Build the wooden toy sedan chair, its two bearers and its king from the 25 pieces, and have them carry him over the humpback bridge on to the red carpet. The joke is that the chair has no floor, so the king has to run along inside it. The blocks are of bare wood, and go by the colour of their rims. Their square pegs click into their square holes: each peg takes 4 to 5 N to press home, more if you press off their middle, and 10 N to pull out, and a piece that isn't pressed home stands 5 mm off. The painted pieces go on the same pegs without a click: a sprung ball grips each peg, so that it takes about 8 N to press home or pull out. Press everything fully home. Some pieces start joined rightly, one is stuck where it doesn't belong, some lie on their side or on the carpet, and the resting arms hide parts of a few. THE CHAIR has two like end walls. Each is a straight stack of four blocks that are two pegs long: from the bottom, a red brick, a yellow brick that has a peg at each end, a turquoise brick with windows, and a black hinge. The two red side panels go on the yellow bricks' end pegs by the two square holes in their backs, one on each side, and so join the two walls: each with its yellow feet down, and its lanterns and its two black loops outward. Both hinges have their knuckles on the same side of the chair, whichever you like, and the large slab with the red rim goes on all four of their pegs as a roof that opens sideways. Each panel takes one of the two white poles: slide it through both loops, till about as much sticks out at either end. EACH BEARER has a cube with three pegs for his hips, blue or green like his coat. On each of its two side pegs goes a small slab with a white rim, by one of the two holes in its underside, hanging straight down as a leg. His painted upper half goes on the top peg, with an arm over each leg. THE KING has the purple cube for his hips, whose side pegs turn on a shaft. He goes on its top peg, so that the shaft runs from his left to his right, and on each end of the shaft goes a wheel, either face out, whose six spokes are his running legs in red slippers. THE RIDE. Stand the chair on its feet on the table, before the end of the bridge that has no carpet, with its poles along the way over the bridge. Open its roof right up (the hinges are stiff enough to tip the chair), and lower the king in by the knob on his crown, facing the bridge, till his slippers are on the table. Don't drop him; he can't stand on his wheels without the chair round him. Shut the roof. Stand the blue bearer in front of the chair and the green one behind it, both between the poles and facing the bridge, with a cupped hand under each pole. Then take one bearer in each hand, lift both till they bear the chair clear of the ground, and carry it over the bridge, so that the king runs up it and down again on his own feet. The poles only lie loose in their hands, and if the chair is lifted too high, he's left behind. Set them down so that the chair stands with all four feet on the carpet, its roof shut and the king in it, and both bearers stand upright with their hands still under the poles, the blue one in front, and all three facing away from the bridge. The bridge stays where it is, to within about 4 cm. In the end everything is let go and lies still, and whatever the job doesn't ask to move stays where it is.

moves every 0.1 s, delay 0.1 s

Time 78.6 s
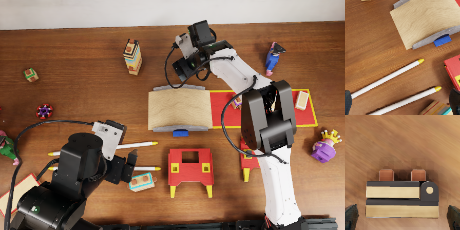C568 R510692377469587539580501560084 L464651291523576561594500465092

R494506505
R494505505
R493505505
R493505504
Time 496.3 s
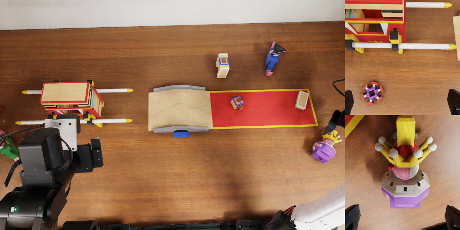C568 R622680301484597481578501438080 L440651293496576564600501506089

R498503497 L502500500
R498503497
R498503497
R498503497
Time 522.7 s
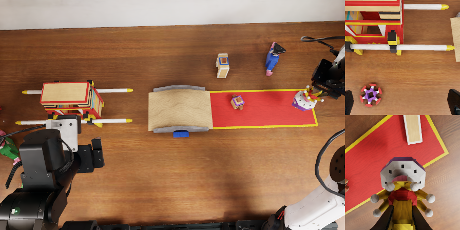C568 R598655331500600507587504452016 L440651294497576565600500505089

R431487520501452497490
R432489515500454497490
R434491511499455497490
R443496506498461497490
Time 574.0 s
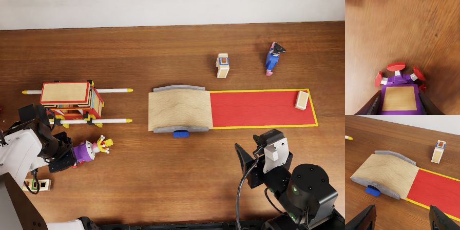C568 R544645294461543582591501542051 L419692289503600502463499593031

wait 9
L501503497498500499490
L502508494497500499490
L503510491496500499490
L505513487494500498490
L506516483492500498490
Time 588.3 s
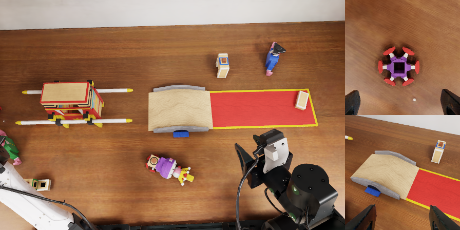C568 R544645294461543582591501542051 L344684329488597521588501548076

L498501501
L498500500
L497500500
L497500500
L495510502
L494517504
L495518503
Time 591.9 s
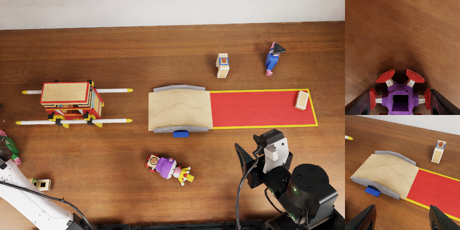C568 R544645294461543582591501542051 L342697333488596523589500546054

L500499497
L500500497
L500499497
L500499497
L500499497
L500499497
L500500497
L500499498
L500499498
L500499498
L500499498
L500499498
L500500498
L500484498500499501490
L499468498501499501490
L498442500506499506490
L492416505512499513490
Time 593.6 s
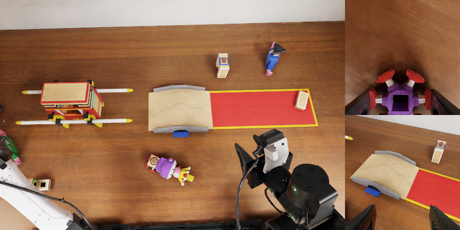C568 R544645294461543582591501542051 L343696332490597521589499546054

L496395507515501516490
L501384507517502517490
L520396512514508515490
L540414516509513511490
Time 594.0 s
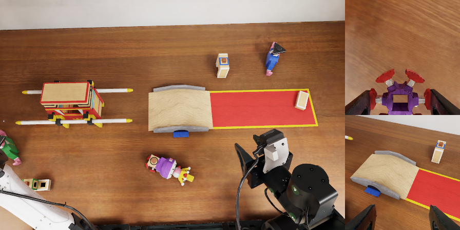C568 R544645294461543582591501542051 L342670333478592533589505545054

L559436521504520508490
L575449525501525506490
L582457523500527505490
L582460518499528505490
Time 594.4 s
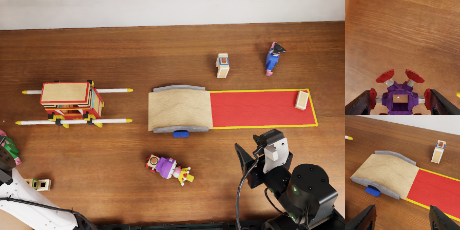C568 R544645294461543582591501542051 L358653340479589541596510528054

L583464512499529505490
L584467508499530504490
L585471502498531504490
L585473499498531504490
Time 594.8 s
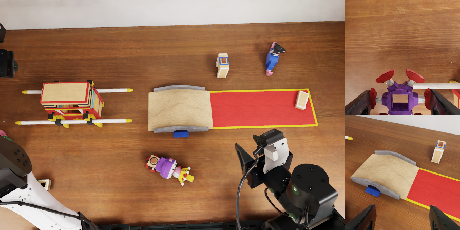C568 R544645294461543582591501542051 L385647347490590542599513497054

L586476493498532504490
L585478489498532504490
L584480482498533503490
L583481478498534503490
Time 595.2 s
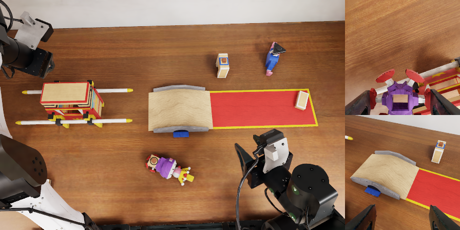C568 R544645294461543582591501542051 L412644347502593537592513463054

L581483472498535503490
L580484468499535503490
L577485461499536502490
L574486456498536502490
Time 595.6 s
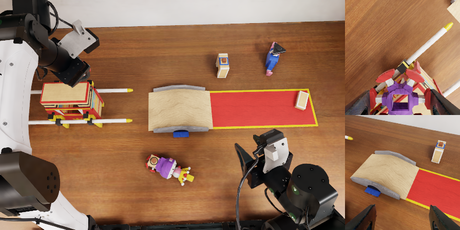C568 R544645294461543582591501542051 L439643340512595528572511431055

L570489450498537502490
L567491447498538502490
L562494440498539501490
L557495437498540501490
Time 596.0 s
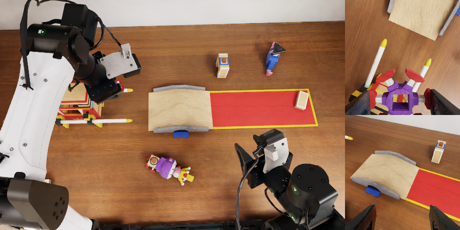C568 R544645294461543582591501542051 L463643326519597516539508408055

L551499432497541500490
L547502430497542500490
L538515430497540500490
L531526432497538499490
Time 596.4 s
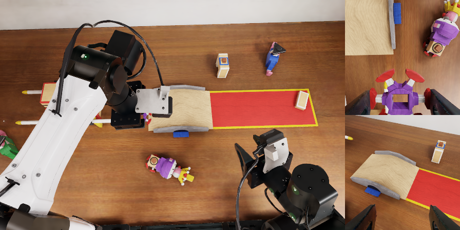C568 R544645294461543582591501542051 L481646305521598500496501400055

L517541452499526499490
L508550472501515498490
L501548484500507499490
L499541487500504499490
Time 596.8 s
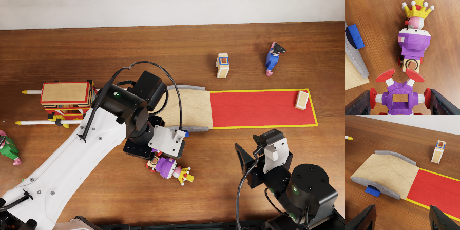C568 R544645294461543582591501542051 L487662292520598493470499404055

L501527490500503499490
L500519490
L501511493
L502508493
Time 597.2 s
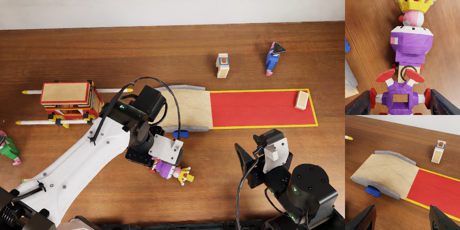C568 R544645294461543582591501542051 L487672290520598493469499405055

L502505494
L502503494
L502502494
L502502494
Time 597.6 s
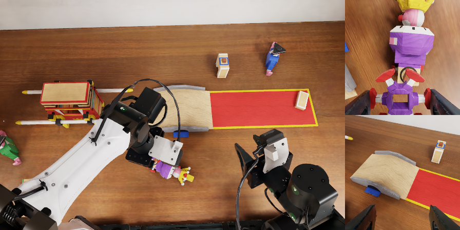C568 R544645294461543582591501542051 L487673290520598493469500405055

L502502494
L502502494
L502502494
L502502494
L502501495
L502499497
L501499498
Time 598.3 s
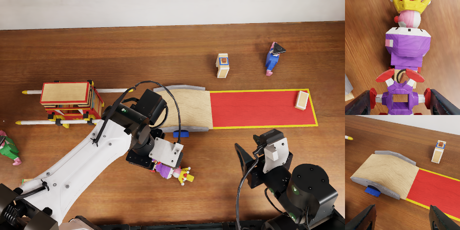C568 R544645294461543582591501542051 L487674289520598492468498405055

L501498499
hold
L501498500
L501498500
L501498500
L501498500
L501498500
L501498499
hold
L500498499501503499490
L499498499501507499490
L499498499501511499490
L499498499500514499490
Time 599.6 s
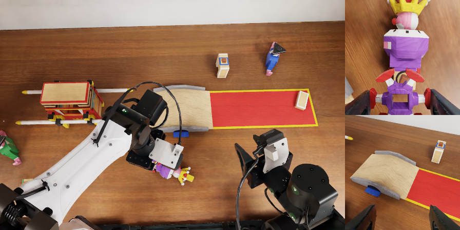C568 R544645294461543582591501542051 L487674289520598491464499407055

L498499499500516499490
L498499499499517499490
L499497501500517499490
L500496503500517499490
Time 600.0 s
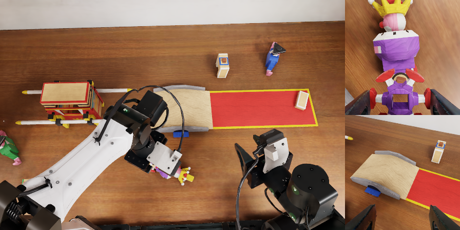C568 R544645294461543582591501542051 L487675287519597487449498414055

L501495505501516498490
L501495505501515498490
L501496505501513498490
L501498506501511499490
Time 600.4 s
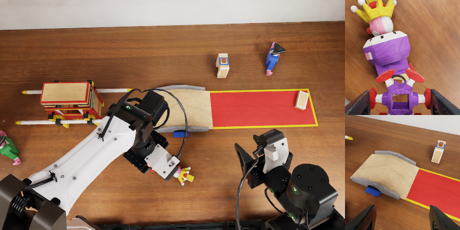C568 R544645294461543582591501542051 L487676286517597483436498423055

L501501506501507499490
L500503506501504499490
L500502506
L500504505
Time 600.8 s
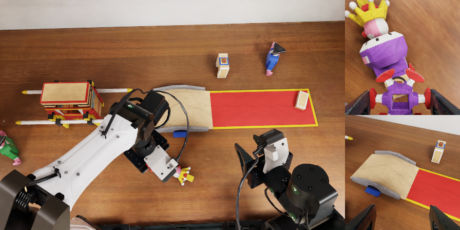C568 R544645294461543582591501542051 L487677285516597482430498429055

L499507504
L498508503
L497508500
L496507500
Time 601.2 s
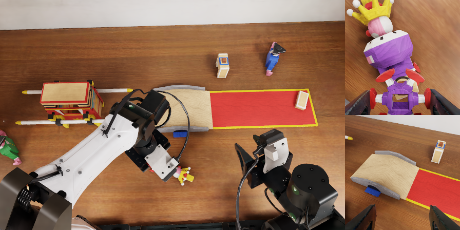C568 R544645294461543582591501542051 L487678287517597483429500429055

L497507500
L497505500
L496504500
L496503500
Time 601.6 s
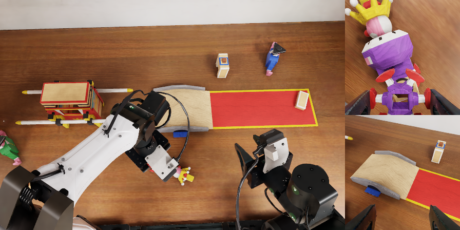C568 R544645294461543582591501542051 L487679287517597483429500430055

L497503500
L497503500
L497503500
L497503500
L497503500
L497503501
L497502501
L498501501
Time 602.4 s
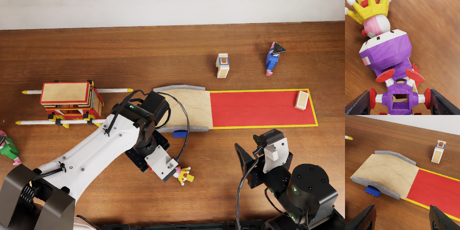C568 R544645294461543582591501542051 L487680286517597482429499429055

hold
hold
L498502502500498500490
L497503503
L497504502
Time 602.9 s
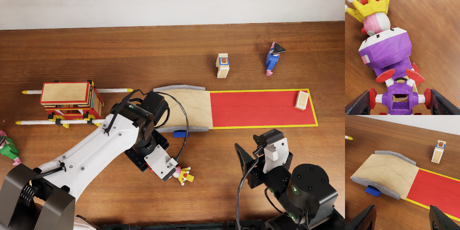C568 R544645294461543582591501542051 L487680287517597482430499429055

L498504501
L499503500
hold
hold
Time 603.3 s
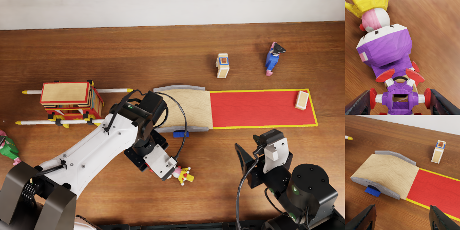C568 R544645294461543582591501542051 L486681287517597482431499428055

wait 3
L500501500
L500502501
L500503500
L500504500
L500504500
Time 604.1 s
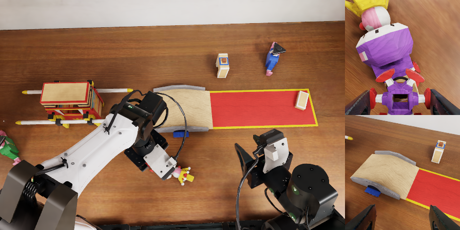C568 R544645294461543582591501542051 L486682287517597482431499428055

L500503500
L500504500
L499504500
L499503500
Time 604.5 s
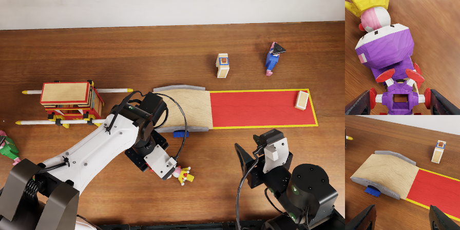C568 R544645294461543582591501542051 L486683287518597482431499428055

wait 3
L497505499500500503490
L494510498500500504490
L491513497499500506490
L488515495498500508490
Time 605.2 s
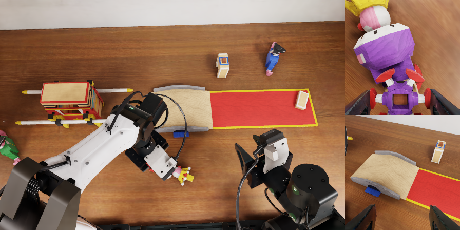C568 R544645294461543582591501542051 L486684287518597482431499428055

L484518494497501510490
L481520492497501512490
L481520491496501511490
L481520490496501511490
L482520490496501511490
L487513493497500508490
L493507495498500505490
L495504496499500503490
L498502498499500502490
L497502498
L497502498
L497502498
L497502498
L497502498
L497502498
L497502498
L497502499
L497502499
L498502499
L498502499
L498502499
L497502499
L497502499500500502520
